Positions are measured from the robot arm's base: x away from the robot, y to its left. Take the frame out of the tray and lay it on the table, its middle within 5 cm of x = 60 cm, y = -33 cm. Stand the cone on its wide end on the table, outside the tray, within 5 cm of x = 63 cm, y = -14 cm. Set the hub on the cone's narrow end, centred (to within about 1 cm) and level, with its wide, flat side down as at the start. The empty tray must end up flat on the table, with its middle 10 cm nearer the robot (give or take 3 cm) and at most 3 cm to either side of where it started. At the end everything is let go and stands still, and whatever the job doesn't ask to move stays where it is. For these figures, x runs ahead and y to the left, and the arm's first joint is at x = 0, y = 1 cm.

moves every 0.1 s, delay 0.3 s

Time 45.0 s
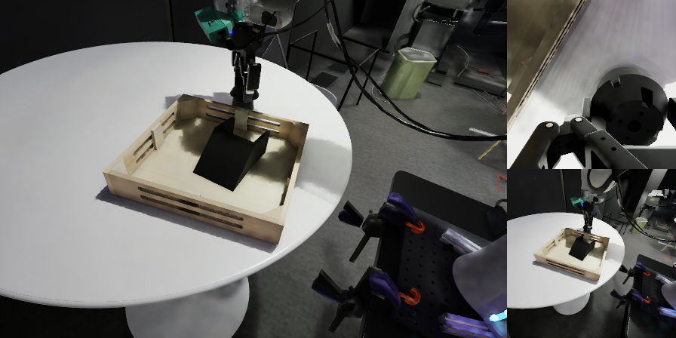C544 R503587407500600501468499595072e599477351

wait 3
R499502499
R500503499
R500503500499500500516
R500502500500500500516
R500501501500500500516
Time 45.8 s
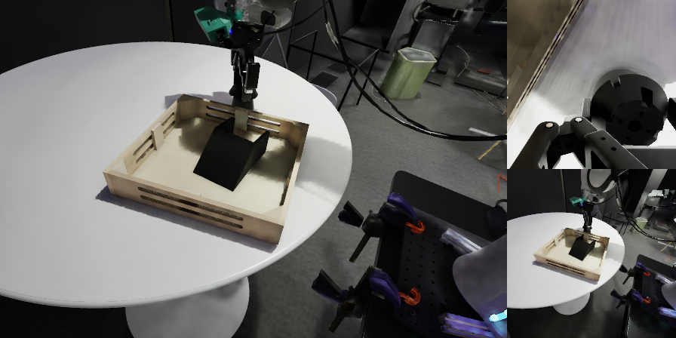C544 R502587407500600500469500595072e599477352

R501501501500500500509
R501501500
hold
hold
hold
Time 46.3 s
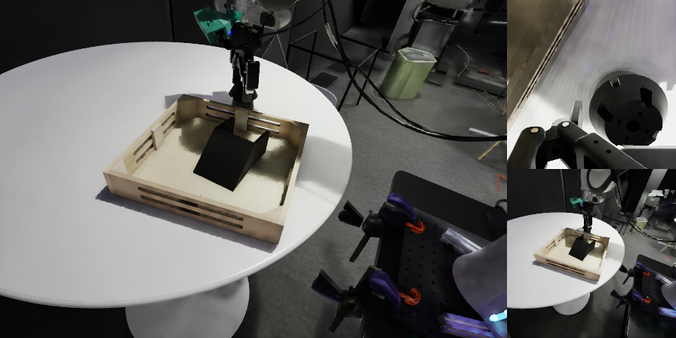C544 R502588407500600500469500595088e599477351

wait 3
R501478500
R501456499
R504446483500493499460
R510442466499486498460
R515457452499481498460
R521475446500478497463
R524490452500481497473
R526498453500480497483
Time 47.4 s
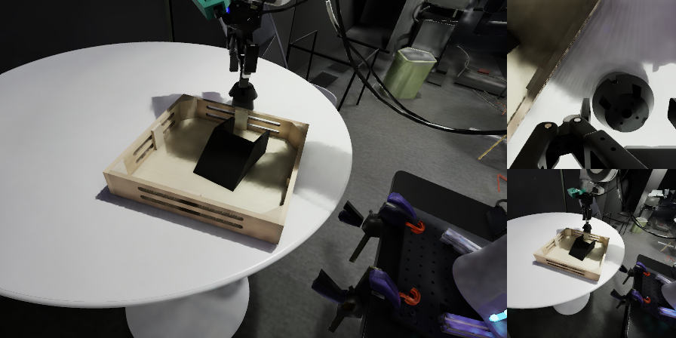C544 R499573402497600500462499592064e601473347

R524499453500479498493
R521499460501481499500e510478457
R521498458502481499500e509477452
R521497456502480499500
R520496461503482499500
